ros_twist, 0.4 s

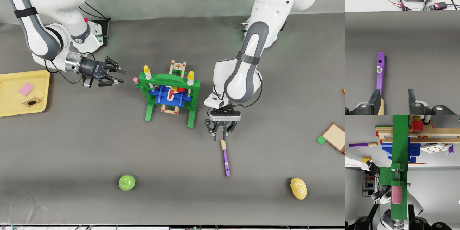R 379 -210 272, 17 95 -26, -98 18 0, 36. L 624 215 128, 72 0 -70, 1 -100 2, 35. Camera 827 39 1061, -32 -4 -95, 0 100 -4

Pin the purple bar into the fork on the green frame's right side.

right_twist: {linear: {x: 0.000, y: 0.000, z: 0.000}, angular: {x: 0.00, y: 0.00, z: 0.00}}
right_gripper: {position: 0.036}
left_twist: {linear: {x: 0.006, y: 0.019, z: -0.040}, angular: {x: -0.02, y: 0.03, z: 0.04}}
left_gripper: {position: 0.036}
